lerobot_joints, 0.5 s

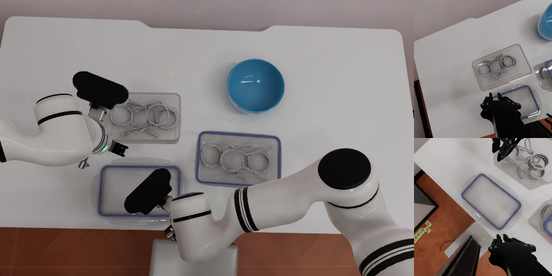R joints 69 121 16 79 55 -61 -122, 169 28 37, 1 9 -100, 71 -70 -6, 13. L joints -54 -87 -28 -87 -59 67 130, 329 193 89, 13 5 -99, -33 -94 -9, 21. Camera 160 -8 846, 25 -2 -97, 2 -100 3
{"right_j1.pos": 69.2, "right_j2.pos": 120.6, "right_j3.pos": 15.8, "right_j4.pos": 78.8, "right_j5.pos": 54.6, "right_j6.pos": -61.4, "right_j7.pos": -122.3, "right_grip.pos": 22, "left_j1.pos": -54.4, "left_j2.pos": -87.1, "left_j3.pos": -27.9, "left_j4.pos": -87.1, "left_j5.pos": -58.5, "left_j6.pos": 67.1, "left_j7.pos": 129.5, "left_grip.pos": 33}

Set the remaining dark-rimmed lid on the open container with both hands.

{"right_j1.pos": 71.0, "right_j2.pos": 120.4, "right_j3.pos": 14.4, "right_j4.pos": 78.7, "right_j5.pos": 55.8, "right_j6.pos": -60.2, "right_j7.pos": -120.8, "right_grip.pos": 21, "left_j1.pos": -41.5, "left_j2.pos": -87.1, "left_j3.pos": -32.1, "left_j4.pos": -96.3, "left_j5.pos": -42.7, "left_j6.pos": 72.6, "left_j7.pos": 88.9, "left_grip.pos": 22}
